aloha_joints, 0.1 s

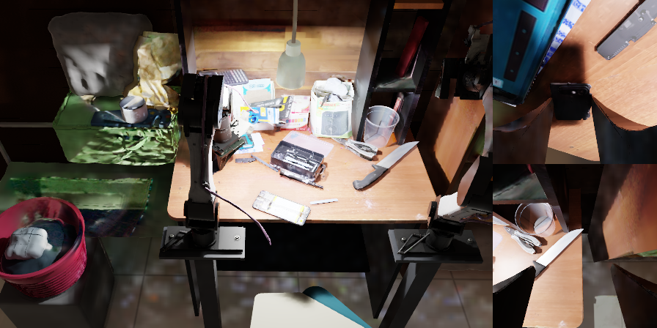R joints -16 58 74 -51 -15 -8, 274 -348 314, 84 3 -55, 1 -100 -3, 87. L joints -5 105 61 -42 4 41, 297 295 14, 7 -7 -100, -72 -70 0, 43. Camera -697 184 1033, 70 1 -72, 2 -100 0
[-0.091, 1.831, 1.069, -0.737, 0.069, 0.709, 0.50, -0.274, 1.006, 1.288, -0.886, -0.255, -0.140, 1.00]

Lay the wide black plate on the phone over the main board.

[-0.088, 1.779, 1.064, -0.760, 0.066, 0.712, 0.44, -0.274, 1.006, 1.288, -0.886, -0.255, -0.140, 1.00]
